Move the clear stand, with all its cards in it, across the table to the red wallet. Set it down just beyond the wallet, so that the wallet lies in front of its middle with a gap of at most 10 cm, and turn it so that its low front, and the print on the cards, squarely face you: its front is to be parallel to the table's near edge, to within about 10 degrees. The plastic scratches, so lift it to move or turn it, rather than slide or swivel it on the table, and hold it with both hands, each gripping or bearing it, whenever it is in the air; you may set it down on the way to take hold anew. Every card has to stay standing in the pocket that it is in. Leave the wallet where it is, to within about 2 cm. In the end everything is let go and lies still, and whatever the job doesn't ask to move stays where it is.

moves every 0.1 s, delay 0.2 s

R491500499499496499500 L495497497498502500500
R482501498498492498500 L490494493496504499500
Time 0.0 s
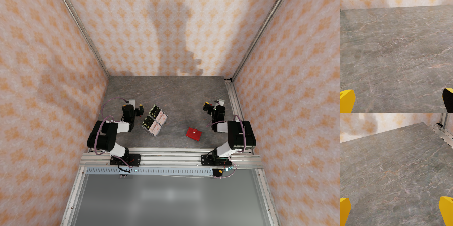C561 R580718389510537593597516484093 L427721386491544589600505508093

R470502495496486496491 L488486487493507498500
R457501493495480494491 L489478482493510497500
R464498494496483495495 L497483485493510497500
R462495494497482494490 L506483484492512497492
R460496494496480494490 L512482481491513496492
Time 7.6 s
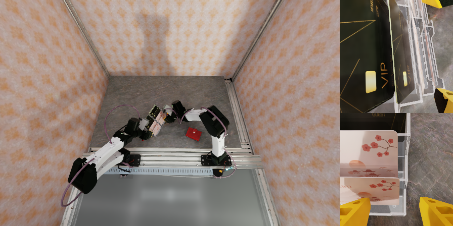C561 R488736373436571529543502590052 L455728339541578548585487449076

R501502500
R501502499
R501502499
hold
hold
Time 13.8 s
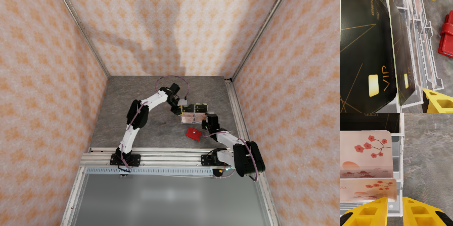C561 R565734361498572570600502500015 L520724375558579483492485402046

R501508502 L501513504502500497490
R500507502501500498490 L500511503501500497490
R500505502 L500510503501500497490
R498503500 L498506501
R497500497 L497502499
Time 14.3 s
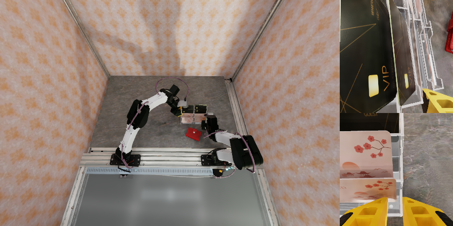C561 R565736362499570571600501501014 L520727375559579485492487401046

R497501496498500500537 L497502498499500499539
R497501496498500500537 L497502498499500499539
R497500497498500500527 L497502497499500499526
R499498499 L496501496
R499497500 L496501496
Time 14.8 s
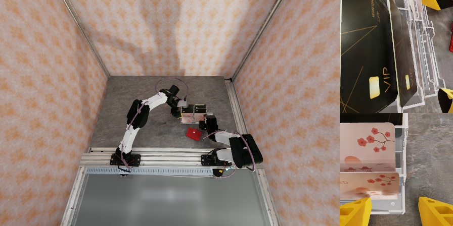C561 R565737362499571571600500502050 L520728376560579486492488401084

R498497500 L497498496
R499494499 L497492498
R499490498 L495490497
R501486496 L492486497
R501482497 L489483497
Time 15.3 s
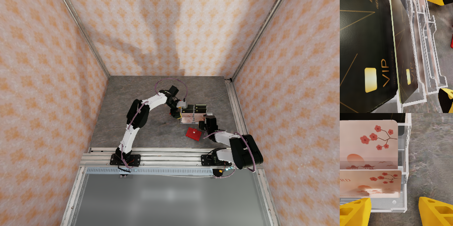C561 R564737360498572570600500502050 L519730376560579485493487401084

R501477497 L484481496
R501475497 L482482495
R501476499503502500500 L484485492
R502472497502502500500 L481483491497502500500
R502469493 L476481489497502500500
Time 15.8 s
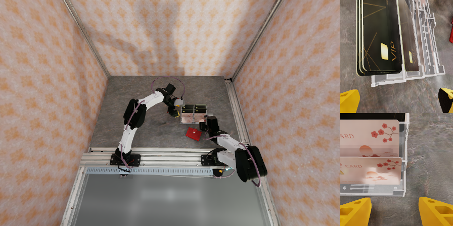C561 R564732356497572569600501503050 L513725378561579488494490401084

R503473496502503499500 L481484489496502500500
R503481500502503499500 L488488490496502499500
R506492502500503498500 L497493489496502499500
R506493504501503498500 L501496488496503499500
R504490507503503499500 L501496488496502499500
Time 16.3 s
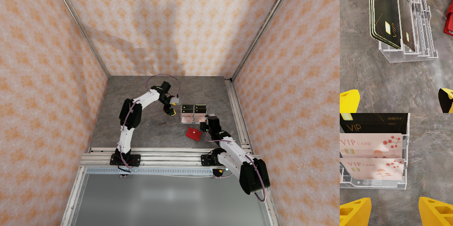C561 R563727353496573568600501504050 L507721379560579489494490401084

R504488509504503499500 L501496489496502499500
R503488509504503499500 L501497490497502499500
R503491507504503500500 L501496493
R502496504 L501497496
R501499502 L501498498
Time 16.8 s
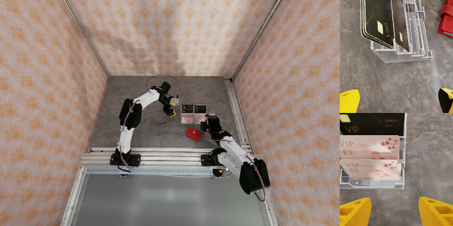C561 R564724354498572570600500502050 L507721376561578485493487401084

R500499502
hold
hold
hold
hold
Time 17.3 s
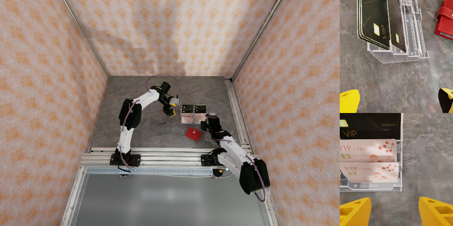C561 R564724355499571570600500501050 L507720376561578485492487401084

hold
hold
R500502498
R500502498
R500502498
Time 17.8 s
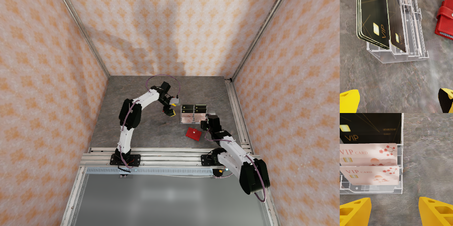C561 R564724355499570571600501501050 L507720376561578485492487401084

R500502498
R500502498
R500502498
R501502498
R501502498
R500502498
R500502498
R500502499
hold
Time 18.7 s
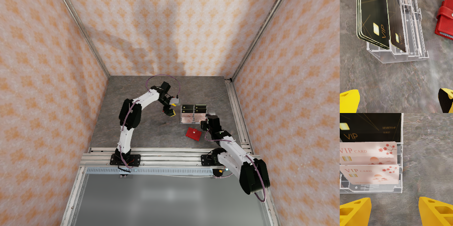C561 R564724355499570571600501501050 L507720376561578485492487401084

done
